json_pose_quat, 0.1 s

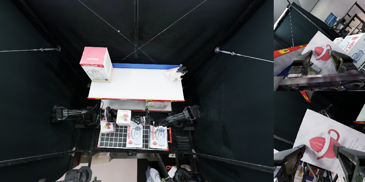R -39 24 314, 15 99 8, 39 1 -92, 55. L -27 158 315, -33 -91 27, -65 1 -76, 55. Camera -216 -6 1286, 41 -1 -91, 2 -100 2
{"right": {"position": [-0.039, 0.024, 0.314], "rotation": [0.707, -0.674, -0.081, -0.196], "gripper": 0.055}, "left": {"position": [-0.027, 0.158, 0.315], "rotation": [0.387, 0.096, -0.598, 0.696], "gripper": 0.055}}

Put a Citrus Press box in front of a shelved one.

{"right": {"position": [0.001, 0.049, 0.312], "rotation": [0.707, -0.668, -0.050, -0.228]}, "left": {"position": [0.014, 0.176, 0.309], "rotation": [0.364, 0.121, -0.607, 0.697]}}
